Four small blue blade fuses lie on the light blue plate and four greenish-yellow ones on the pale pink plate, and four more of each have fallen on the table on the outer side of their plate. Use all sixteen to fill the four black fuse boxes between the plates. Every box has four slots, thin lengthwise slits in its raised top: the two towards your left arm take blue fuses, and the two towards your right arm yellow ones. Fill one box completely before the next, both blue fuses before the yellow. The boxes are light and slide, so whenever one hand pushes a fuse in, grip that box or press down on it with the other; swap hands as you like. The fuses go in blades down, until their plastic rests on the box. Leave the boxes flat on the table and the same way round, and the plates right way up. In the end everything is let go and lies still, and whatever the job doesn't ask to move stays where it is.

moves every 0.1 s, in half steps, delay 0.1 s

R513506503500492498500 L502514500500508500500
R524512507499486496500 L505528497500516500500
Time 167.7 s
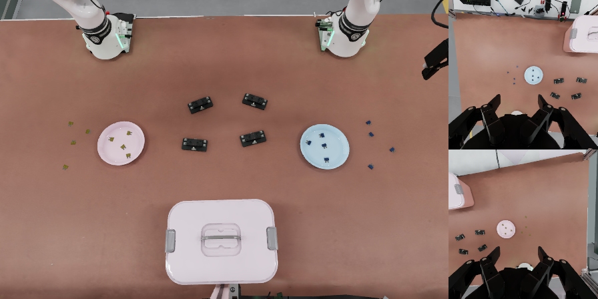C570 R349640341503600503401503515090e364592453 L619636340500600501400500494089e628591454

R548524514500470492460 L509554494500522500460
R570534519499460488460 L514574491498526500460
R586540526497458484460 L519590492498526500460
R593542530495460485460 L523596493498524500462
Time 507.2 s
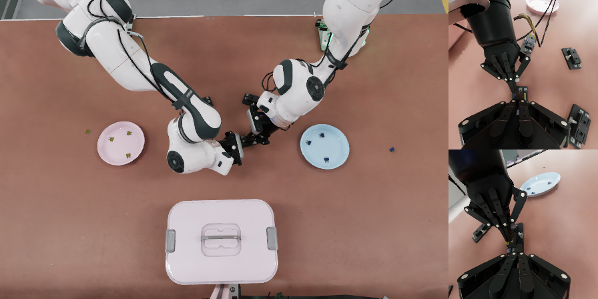C570 R517757349561567542523535409000e408653402 L520752354452588496476491597003e602613417

L496514491
R498504500 L496514491
L496514491
L496514491
L496514493
L497514495
L497514497
L499514496
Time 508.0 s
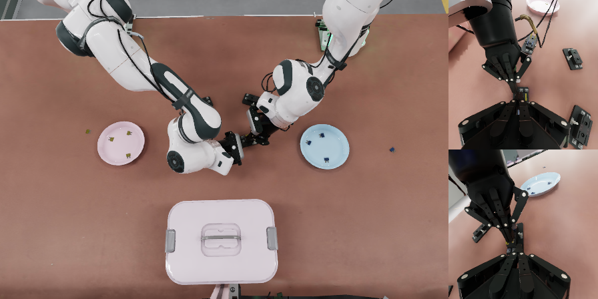C570 R517757349561567542523535409000e408653402 L519752353452587496476492597003e602613417

L500514498
L500514498
L498510498
R496504501
R496504501
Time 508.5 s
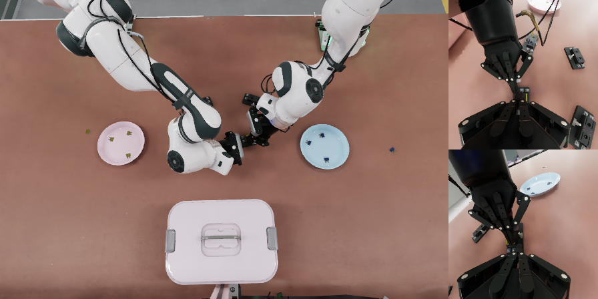C570 R517757349562567542523535409000e408653402 L520753353452588496476491597003e602614416

R496502501
R498500500 L498498500
R498496502 L498496500
R498488502 L498496500
R498482502 L498496500
R493474504 L498496500
R487468505 L498496500
R483464506 L500496500
R479458507 L500496500
R475454508 L500496500
R474450510 L500496500
R474448510 L500494500502500500514
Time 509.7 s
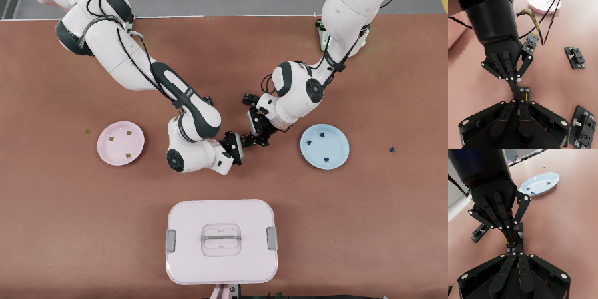C570 R517757349562568541523534409000e408652402 L520753353452588496476491597003e602614416

R476446512 L500494500502500500507
R478444513 L500488500502500500507
R478444513 L498484500
R482448512 L500476502
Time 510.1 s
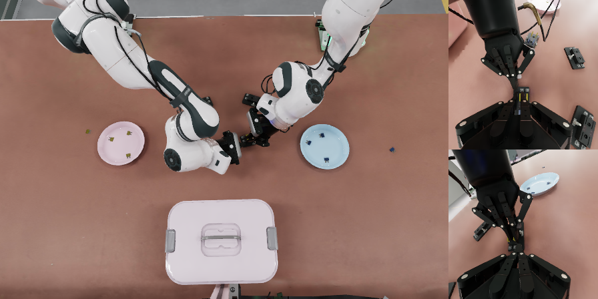C570 R515756349561568540523534409000e407650402 L520753353452587496476491597010e602614416

R484452512 L501470506
R486454511 L506462507
R488456511 L508456510
R490456510 L511450512
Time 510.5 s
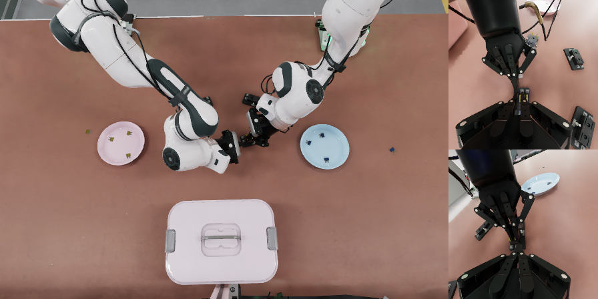C570 R514755349561568541523534409000e407648402 L519752353451587496476491597010e602614416

R490456508 L513450513
R490454508 L516456517
R490456508 L523462519
R492460508 L530468522
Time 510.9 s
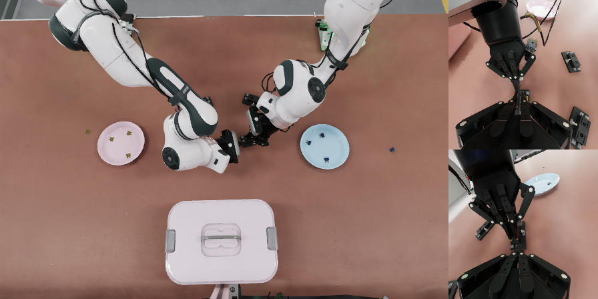C570 R514754349561568540523534409000e407647402 L518748352450587496477491597010e603612418

R494464510 L534472523
R494466510 L536472523
R496468509 L531474522
R495466507 L527474521
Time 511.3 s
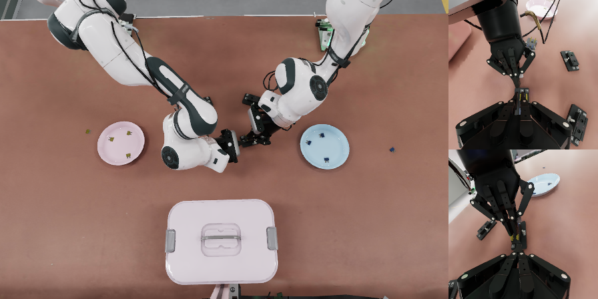C570 R513754349561568541523534409000e406647403 L520748353451587496477491597010e604611419

R495466507 L523476519
R495466507 L518476518
R495466507 L518476516
R495466507 L518476516
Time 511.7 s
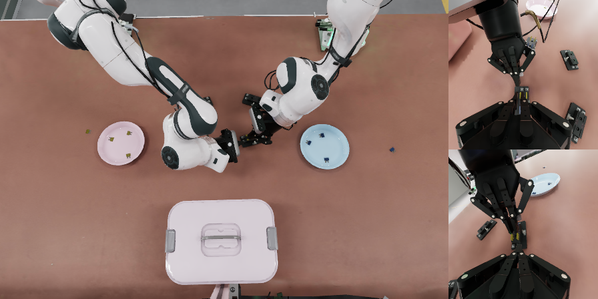C570 R513754349561568541523534409000e406647403 L521748353451587496477491597010e604611419

R497466505 L518476516
R497468505 L518476516
R495476507 L518476516
R497484507 L516478515
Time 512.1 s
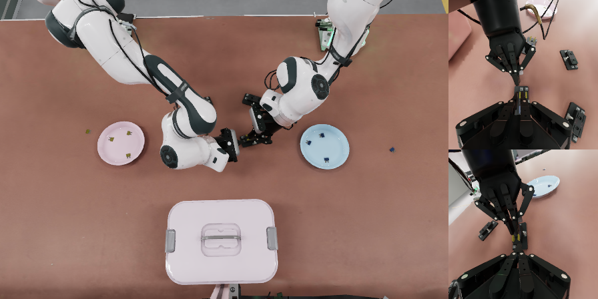C570 R513751349561568540523534409000e406645403 L521747353451587497477491597010e604610420

R497488507 L513480511
R499490506 L508488506
R499490506 L504496501
R501488504
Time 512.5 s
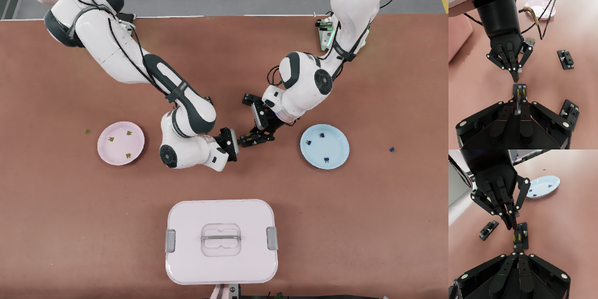C570 R513751350561568541523534409000e405644403 L523744355452587497476491597010e605608422

R501488504
R501488504
R501488504
R501488504
R501488504
R501488504
R501488504
R500490502
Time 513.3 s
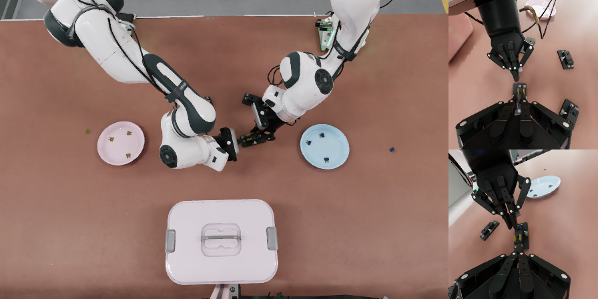C570 R513750350561568541523535409000e405644403 L524744355452588497476490597010e606608422

R502494502
R502496502
hold
hold
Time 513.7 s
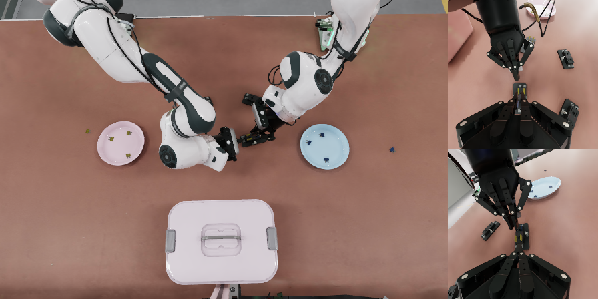C570 R513750350561568542524535409000e405644403 L524744355452588497476491597010e606607423

R502490502498498498500 L502488498
R503482503493496497500 L506476499
R504468509484492493518 L525458501499500494518
R503458516476488493518 L544440503499502486518
R506454525474488492517 L570438509500502482517
R506452536474488494500 L590440517500502482506
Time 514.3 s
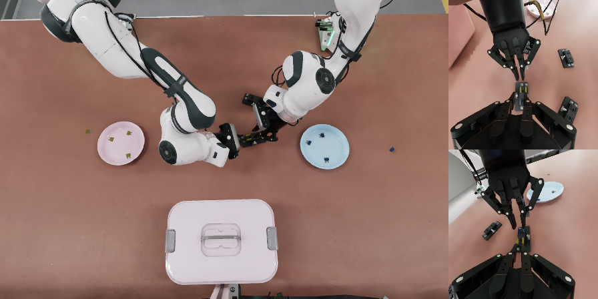C570 R514745352561569539530526408019e404639405 L527740353457590497476492597028e607605426

R504458538476490493500 L593452522498502484500
R503464542476490495500 L600468525499502486500
R504470544476492495500 L600480527499502486500
R506470546476492495500 L602488526501502485500
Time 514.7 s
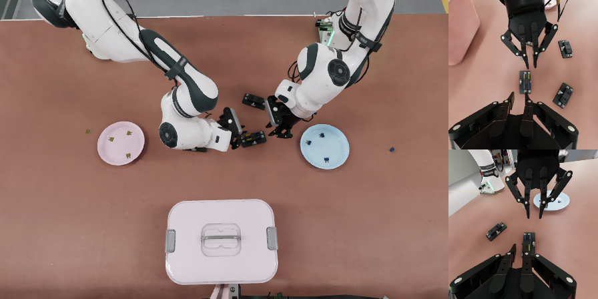C570 R515738358561571536537515408019e403630409 L541735354464593498477493597028e611600433

R505480532483494496500 L577490522499502488500
R505480534483494496500 L576494520500502490500
R507480533481494496500 L580498517499502488500
R513478540478494495500 L592502518499502488500
